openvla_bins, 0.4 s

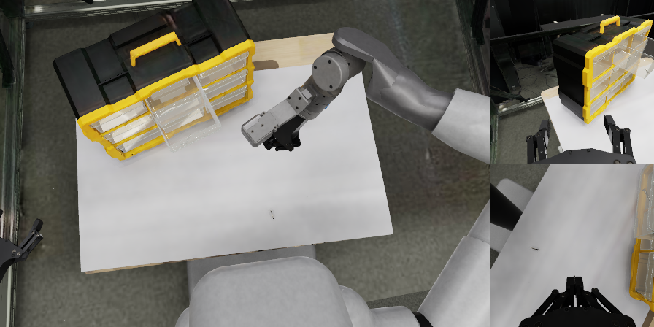R 49 -39 907, -41 46 79, -60 -79 14, 2. L -421 103 809, 25 -85 46, 97 25 -7, 72. Camera 1132, 0 -22 -97

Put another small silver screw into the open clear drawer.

71 82 94 108 124 180 0 128 128 128 128 128 128 255
